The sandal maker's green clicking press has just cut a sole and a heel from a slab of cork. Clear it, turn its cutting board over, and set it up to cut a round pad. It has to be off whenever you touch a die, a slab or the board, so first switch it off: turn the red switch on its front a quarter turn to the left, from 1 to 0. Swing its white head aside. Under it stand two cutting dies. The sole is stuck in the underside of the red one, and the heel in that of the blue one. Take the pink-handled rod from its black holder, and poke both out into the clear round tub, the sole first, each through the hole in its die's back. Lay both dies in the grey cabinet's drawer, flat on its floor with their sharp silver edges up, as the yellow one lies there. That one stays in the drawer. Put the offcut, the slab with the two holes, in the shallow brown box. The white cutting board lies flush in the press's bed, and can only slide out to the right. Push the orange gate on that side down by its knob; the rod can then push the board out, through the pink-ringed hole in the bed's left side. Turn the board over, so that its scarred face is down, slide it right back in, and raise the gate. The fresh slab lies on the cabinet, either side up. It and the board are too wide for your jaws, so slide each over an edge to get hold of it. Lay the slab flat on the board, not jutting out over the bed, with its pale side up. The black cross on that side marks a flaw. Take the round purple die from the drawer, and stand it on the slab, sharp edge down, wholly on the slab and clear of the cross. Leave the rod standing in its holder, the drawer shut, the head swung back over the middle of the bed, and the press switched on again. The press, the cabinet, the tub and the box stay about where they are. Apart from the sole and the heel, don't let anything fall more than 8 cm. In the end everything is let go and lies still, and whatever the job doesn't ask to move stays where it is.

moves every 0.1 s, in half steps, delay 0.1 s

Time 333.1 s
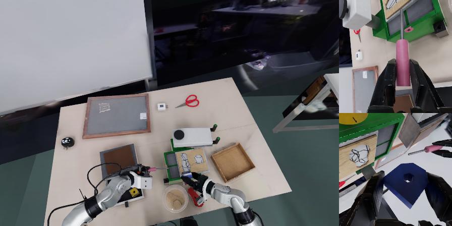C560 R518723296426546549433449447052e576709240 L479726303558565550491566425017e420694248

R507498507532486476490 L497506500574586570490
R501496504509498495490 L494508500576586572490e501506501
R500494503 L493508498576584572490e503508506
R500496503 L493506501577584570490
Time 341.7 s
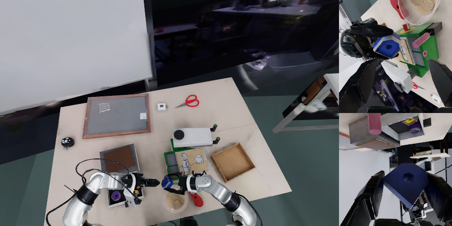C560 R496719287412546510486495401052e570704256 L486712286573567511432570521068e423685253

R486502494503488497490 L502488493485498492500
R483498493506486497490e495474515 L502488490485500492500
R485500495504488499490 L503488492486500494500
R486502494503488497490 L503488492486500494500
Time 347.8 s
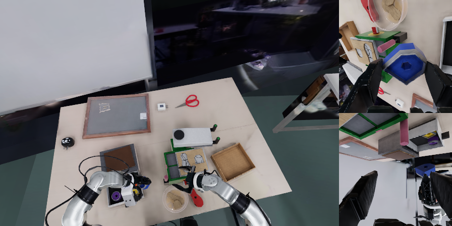C560 R508719295426560530462499407065e575688252 L475724287551586508415552492052e423686253

R512520516492530491472 L454550515494490532490
R511522515492528491491 L453552513494492532490
R513524520491534490500 L447558513492496536490
R509518513490526492500 L456548510494496529490
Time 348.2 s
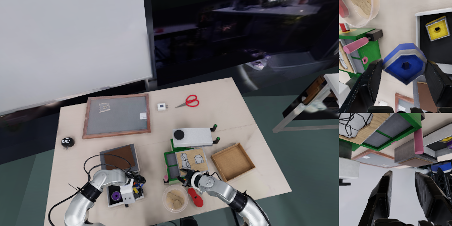C560 R510723298437566542444499417031e573688254 L467733290532594507407533487052e424687255

R512520516489530491500 L450548510494498529490
R513522520488536489500 L443556511493500534490
R510526520485540489500 L438564512491502538490
R512524519486540491500 L440558511494502535490
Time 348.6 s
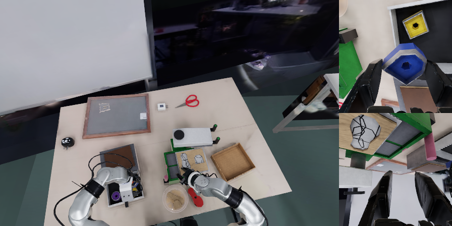C560 R511726301450572548429498429031e571689258 L460742292516599503402516486052e426689258

R511520515488532492500 L447546507496500531490
R509520516486534494500 L466528504499500520490
R510522520485540492500 L480514502499500511490
R505516514490528495500 L489506499
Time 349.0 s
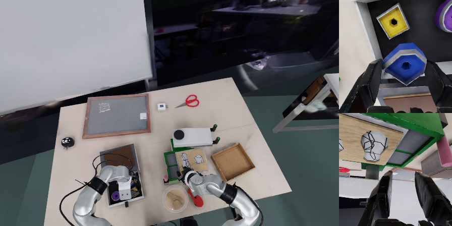C560 R513730304465578552416498446031e568690262 L454748293502600501401503486052e427692261

R509514513490528495500 L492504500
R509514513492526494500 L493504498
R505514514489528494500 L493504498
R504510510493518495500 L494504500
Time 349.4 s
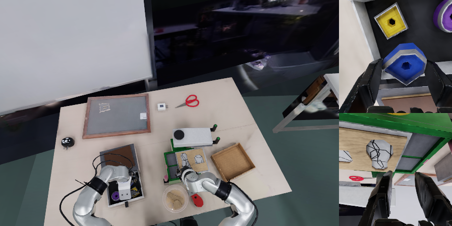C560 R514733306476582552408498461031e564691265 L453748293502600501401502486052e427692261

R505508509494518497500 L496502498
R505508509494520497500 L497502500
R502510511492522497500
R504510513492522497500
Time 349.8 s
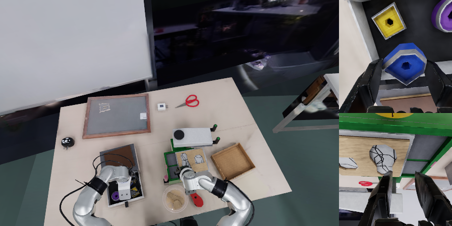C560 R514735308485585551404500472031e562692267 L453749293500600501401501486052e427692261

R504506510494516497500
R501500504499508499500
R500496503
R499496501
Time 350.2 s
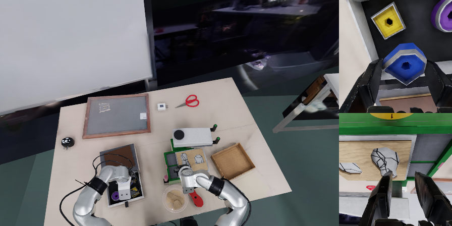C560 R515737309490587549402500480031e560692268 L452749293500600501401500486052e427692261

R499496501
R499496501
hold
hold
hold
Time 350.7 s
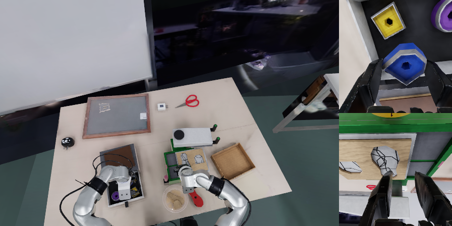C560 R515736309490586549402500480031e560692268 L452749293500600501401500486052e427692261

hold
R498512504500500503493 L498518504503500500490
R497522506498500504494 L495532507506500500490
R498524507 L497528508508498500490
R501520507 L498522510507498499490
R501516504 L501520507
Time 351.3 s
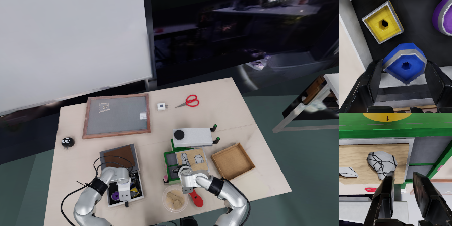C560 R514739309488587548402498479025e560694268 L451754293499600502401500486052e427694261

R501514504501500501500 L500520506
R500512503 L501516504
R503510503 L501510504
R503512503 L501510504
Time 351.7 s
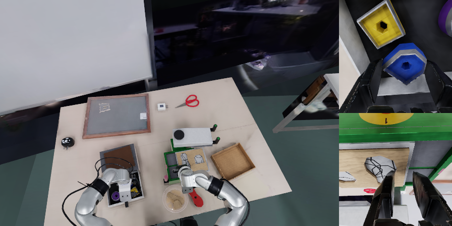C560 R514741309487587548402497479025e560695268 L451758293500600503401500486052e427696261

R501514501 L501512504
R501516501 L500516503
R501512501 L500510503
R503508503 L501502504
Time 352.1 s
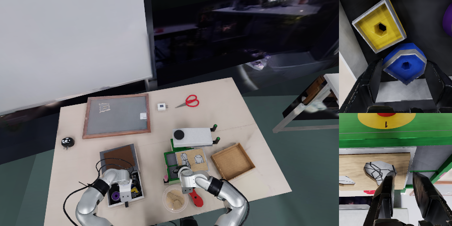C560 R514742309487587548402497479025e560696268 L452760293500600503401500486052e428697261

R503504503
R501504501
R503504500
R503504500500500500475 L500500503500500500514
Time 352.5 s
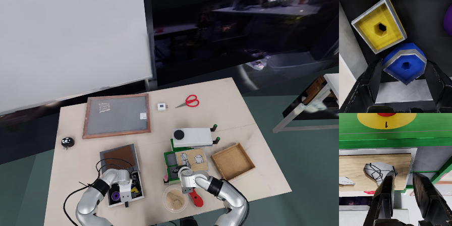C560 R514743310487586549402497479025e560696268 L452760293500600503401501486052e428697261

R501504501500500500475 L501500501500500500510
R500502500497500500488 L501498501500500500506
R500502500499500499488 L500498500
R500502497499500499488
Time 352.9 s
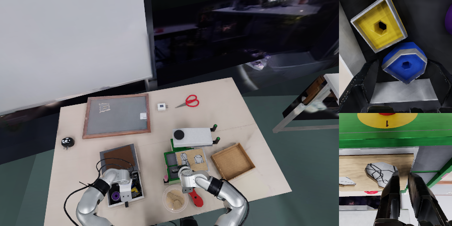C560 R514743310487586549402497480013e560696268 L452760294500600503401500486062e428697261

hold
hold
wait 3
R515484492 L500472500
R529464487 L500442500
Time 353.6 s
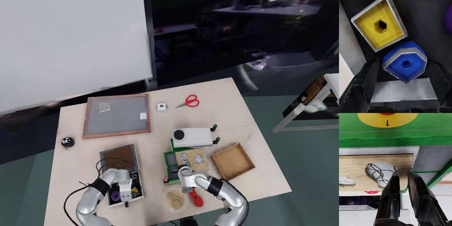C560 R515743310488586549402498480013e560696268 L451760294500600503401501486061e428697261

R546462480 L506432500504502496500
R553462479501496504490 L514440501506506489500
R556472476501494504490 L515448502509508486500
R560482486501492504490 L519458507514510482500
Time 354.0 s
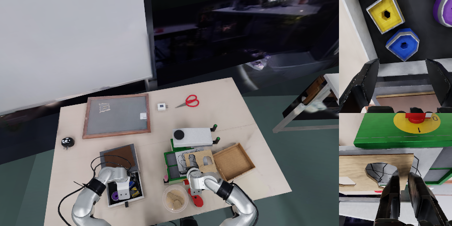C560 R525738307490587548402499481013e567691262 L451749295503600507401504486061e426692259

R565488498503490503490 L519466509518510478500
R568490506504488502490 L522472512519510480500
R574492514504488499490 L518474514521510481500
R577494519503488500490 L522472512521512478500
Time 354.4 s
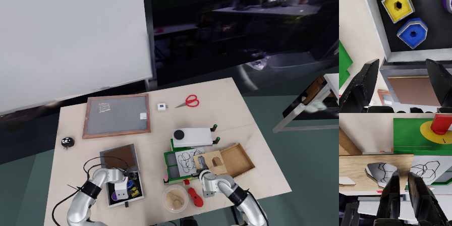C560 R537737305485587547403497475013e573688254 L454742297515597517402516491061e424690256

R578494521503490497490 L519474512519512480500
R581494521503490497490 L519474512519512480475
R584494521503490497490 L518472514521512478475
R587496521504492496490 L515472513522510480486
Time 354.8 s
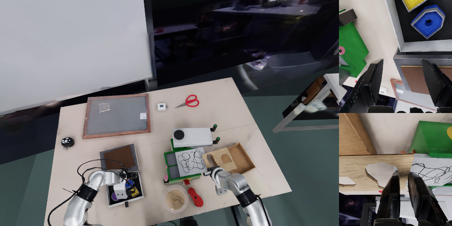C560 R549737307481587546405497468013e575686250 L457738299529592527405530500044e422689252

R590496522504492496490 L518472514522510480500
R591498520503490497490 L519472515522510480500
R590498519503490494490 L519472515522510480500
R583516517503492494490 L518468516524512476500
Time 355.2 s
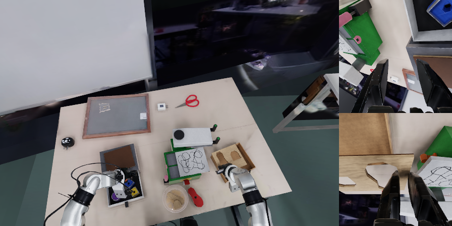C560 R563738310478587545408497462013e575686249 L460733301542584536409541510037e421688249

R566532516504492496490 L519466518525512474500
R549530512503496497490 L513472515521508481500
R531532507 L512474513519508485500
R517534504 L514476512518508484500
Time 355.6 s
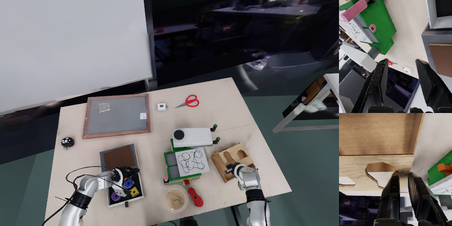C560 R572743312477587544409498458013e575688251 L463728304555572543417551520037e420688247

R511532503 L512478511516506485500
R511526503 L509482510513506488500
R508514503e497494506 L507486507510504491500
R508504503e497486506 L505488509510504491500
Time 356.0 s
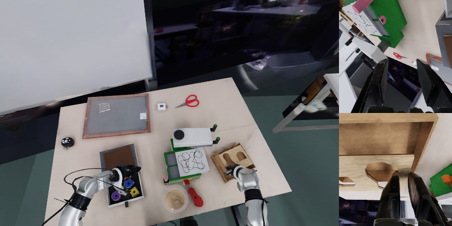C560 R573749312477587544410498457013e575691252 L466724305563563546422556528037e420688246

R509500498 L507488507510504491500
R511502498 L507484507512504489500
R510496502 L507484507512504489500
R507492505 L507484507512504489500
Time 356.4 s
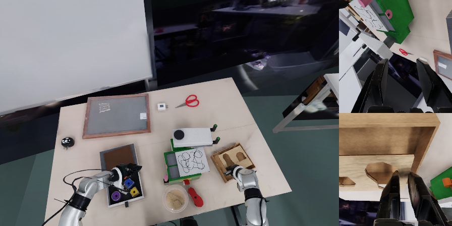C560 R573750312478587544410499457013e574690253 L467722306568556548427560533037e419688245

R506494503 L507486507512504492500
R504496502e497486503 L503492506507502496500
R504498502e497488503 L500496503e499510499
hold
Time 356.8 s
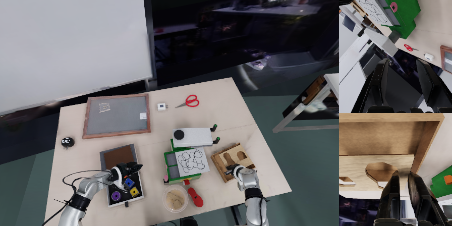C560 R573749313478586546410499457013e574689253 L468720307571551549430561537037e419688245

R505508493
L500494503
R499498501
hold
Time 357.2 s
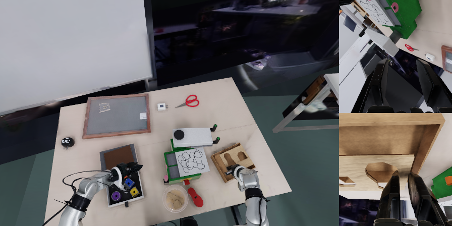C560 R574750312478587545409499458013e574688253 L468720307571550549431561538037e419689245

hold
hold
hold
hold
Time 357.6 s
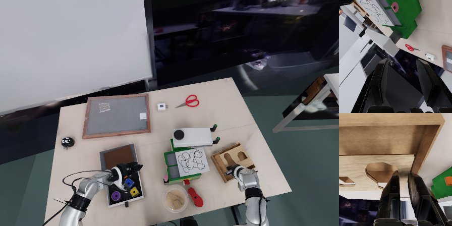C560 R574750312478587545409499458013e574688253 L468720307571550549431561538037e419689245

hold
R501518499500504497490
R504534496500506494490
R503532494499506496490
R499530496
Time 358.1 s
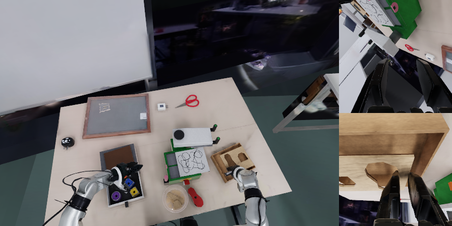C560 R575753312481587546408501460013e574689253 L468720307571551549431561538037e419689245

R499530499
R499532499
R504526499
R504520499
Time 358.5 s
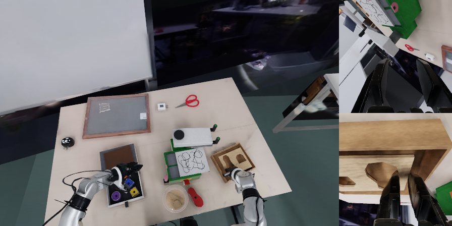C560 R574757311481587546408501460013e573692254 L468720307571551549430561538037e419689245

R504520499
R504520499e492504512
R503522497e492504512
R503518497
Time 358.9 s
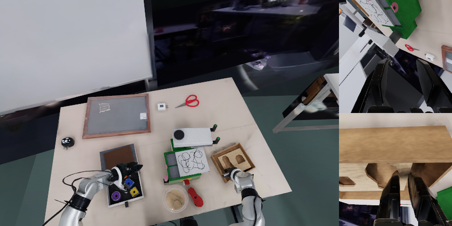C560 R574760312481587546408501460013e573694255 L468720307571551549430561538036e419689245

R506514495
R504506496
R504506496
R504506496
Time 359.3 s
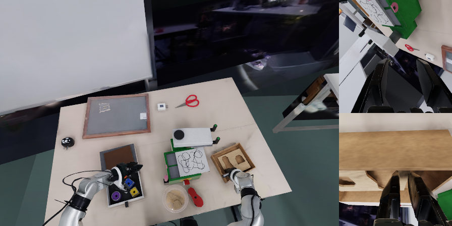C560 R574762312482587546408502460013e572694256 L468720307571551549430561538036e419689245

R504504496499500501514
R500502497500500500511
R499502499500500500509
hold
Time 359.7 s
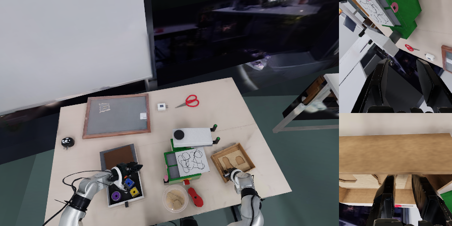C560 R575762311482587546408502461022e572694256 L468720307571551549430561538036e419689245

hold
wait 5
R500466500
R500434500
R485426498512494508507
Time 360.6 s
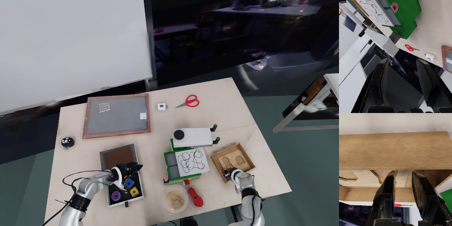C560 R575759312482587547408502461023e573692255 L468720307571551549430561538036e419689245

R471442491523488514507
R458460492534484520500
R449466500540482523500
R449470503541484525500
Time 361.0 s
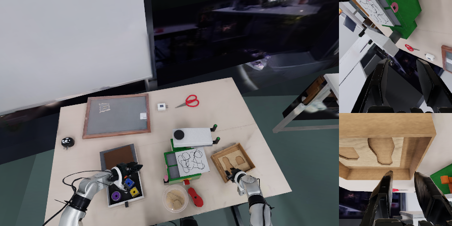C560 R573750309474579556409500458029e576687247 L468720307571551549430561538036e419689245

R450462507544484525500
R456462505546486524500
R457460504546486524500
R459460502546486524500
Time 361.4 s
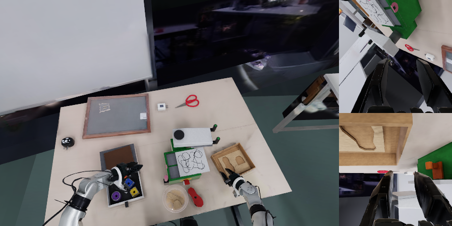C560 R566747308460560569413498450029e578689243 L468720307571551549430561538036e419689245

R460460501546486524500
R471468504510510550500
R490476507474534575500
R498484507446548595500
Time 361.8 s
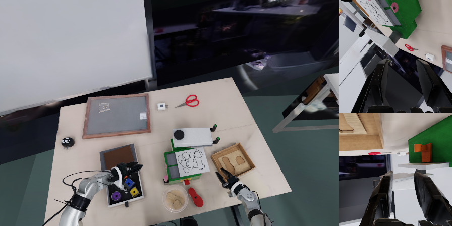C560 R561743307449540576415487450029e579692241 L468720307571551549430561538036e419689245

R494492503437548603500
R494492503435548604500
R494492503435548604500
R497492503435550604500
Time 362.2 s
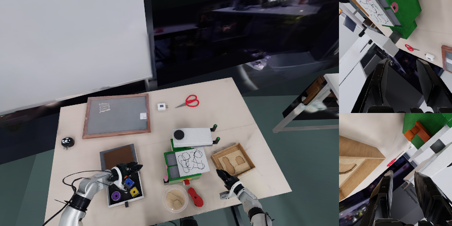C560 R561742307449539577431428491029e579691242 L468720307571551549430561538036e419689245

R496492504435550604500
R482494500471524578500
R470494497507502553500
R469502490525492531500
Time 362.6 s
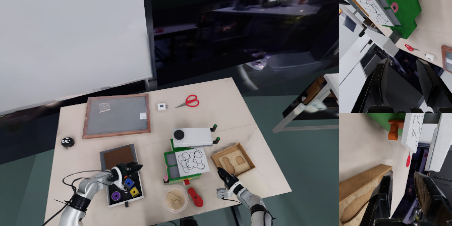C560 R559742307447534578479406526029e578693244 L468720307571551549430561538036e419689245

R478502490526490520500
R482502492523492514500
R490500495515494508500e496526498
R492500497514496506500
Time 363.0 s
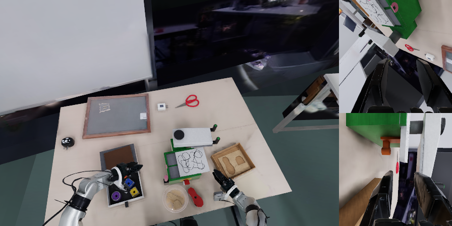C560 R554744306439515578492401513029e577700246 L468720307571551549430561538036e419689245

R489498497515496508500
R485498498517494509500
R488500495517494509500
R489500497514494509500
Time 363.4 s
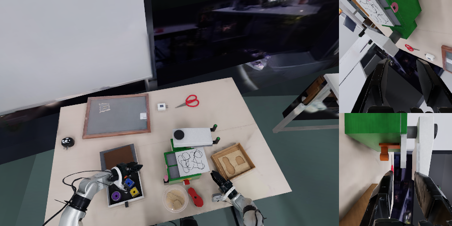C560 R552744305437505577497400504029e576704246 L468720307571551549430561538036e419689245

R494500497507496505500
hold
hold
hold
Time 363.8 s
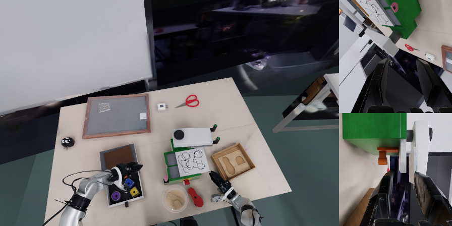C560 R551744305435500576500400500029e574707247 L468720307571551549430561538036e419689245

hold
R489500512
R479500524
R477500526
R480496526
